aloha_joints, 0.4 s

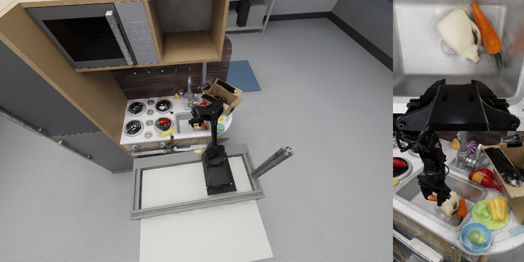R joints 13 13 37 4 39 11, 261 62 99, 1 2 -100, -2 -100 -2, 34. Camera -272 124 926, 51 -6 -86, -14 -99 -1
[0.225, 0.224, 0.641, 0.073, 0.676, 0.191, 0.68]

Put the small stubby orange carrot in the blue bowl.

[0.222, 0.221, 0.640, 0.050, 0.688, 0.209, 0.59]
